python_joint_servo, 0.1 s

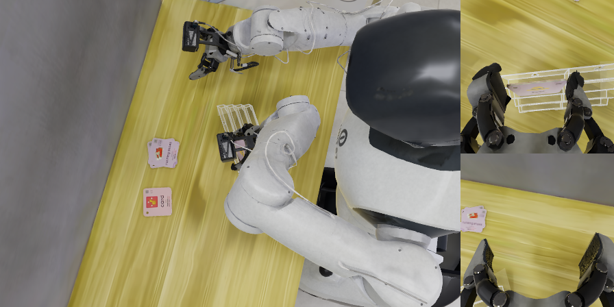R joints -76 -59 78 -115 -61 14 59, 506 -237 178, 78 15 -61, 17 -99 -3, 120. L joints -16 -106 39 -96 -144 34 70, 341 -21 107, 54 22 -81, 38 -92 0, 80. Camera 294 298 1467, 4 -22 -97, -98 -19 0
right.servo_j([-1.332, -1.028, 1.365, -2.004, -1.061, 0.240, 1.026])
right.gripper.move(0.120)
left.servo_j([-0.271, -1.856, 0.674, -1.675, -2.520, 0.589, 1.225])
left.gripper.move(0.080)

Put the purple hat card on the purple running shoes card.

left.gripper.move(0.075)
